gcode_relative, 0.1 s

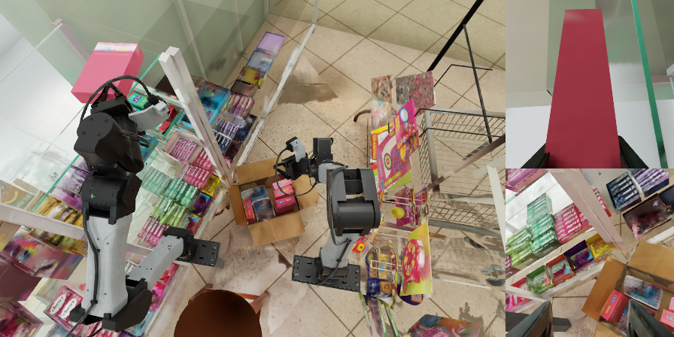R 345 -44 613, 23 81 -54, 73 -51 -45, 49. L 252 315 1064, 86 50 -3, -4 1 -100, 36. Camera -72 -74 1496, 40 13 -91, 16 -98 -7

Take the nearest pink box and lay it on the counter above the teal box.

T1 G91 G1 X-1.3 Y-0.5 Z-8.9 A-1.0 B-0.1 C1.0 S49.9
T2 G91 G1 X-3.0 Y3.0 Z-2.3 A0.0 B0.0 C1.1 S28.9
